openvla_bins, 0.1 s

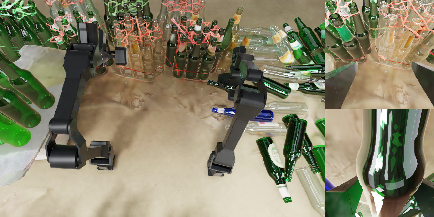R 375 -95 975, 33 40 85, 26 -91 33, 60. L -218 -210 756, 1 -35 94, 100 3 0, 85. Camera 853, 2 -47 -88

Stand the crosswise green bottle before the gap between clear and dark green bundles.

127 127 124 137 128 133 112 128 128 128 128 128 128 253
